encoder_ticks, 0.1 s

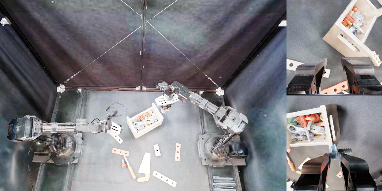R joints -40 6 3 14 81 26, 207 -138 184, -17 14 -98, 36 -92 -19, 11. L joints 11 -15 45 20 29 -74, 101 129 129, 26 -49 -83, -39 -84 37, 26. Camera -229 14 1244, 44 -2 -90, 1 -100 3
1598,2119,2081,2202,2965,2347,11,2178,1873,2563,2278,2374,1203,26

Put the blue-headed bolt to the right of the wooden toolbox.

1514,2090,2199,2172,2912,2263,0,2191,1994,2340,2205,2604,1069,26
